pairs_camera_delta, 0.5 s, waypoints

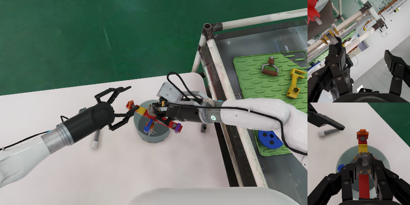R 6 17 861, -62 -2 78, 46 -82 35, 13. L -69 -16 818, 75 -44 48, -34 -89 -29, 69. Camera 1037, 0 -40 -92

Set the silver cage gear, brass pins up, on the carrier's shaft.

R: position x=+0 y=+4 z=+14 rotation rx=+0.3 ry=-0.1 rz=+1.0 grip=-13 | L: position x=+0 y=-1 z=-1 rotation rx=+0.0 ry=+0.1 rz=+0.1 grip=+1
